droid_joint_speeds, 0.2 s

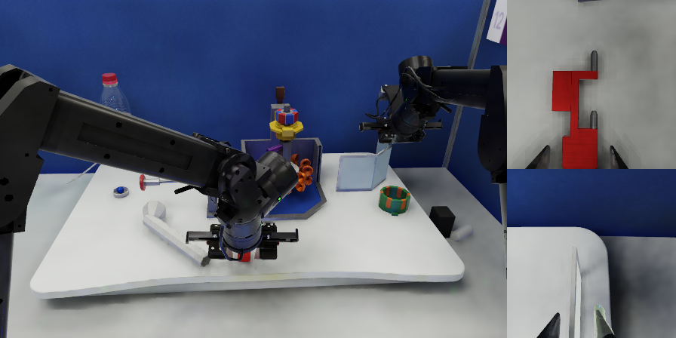R joints -4 123 111 -31 -2 -1, 593 -335 91, 70 -2 -71, -3 -100 -1, 21. L joints -49 108 76 -36 -24 -42, 316 10 13, 50 -3 -86, -8 -100 -1, 40. Camera -209 29 465, 88 -6 -48, -7 -100 0

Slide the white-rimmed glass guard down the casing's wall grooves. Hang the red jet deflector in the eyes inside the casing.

[0.00, 0.00, 0.01, -0.01, 0.00, 0.00, 0.76, 0.01, 0.00, 0.00, 0.03, 0.06, 0.05, 0.54]
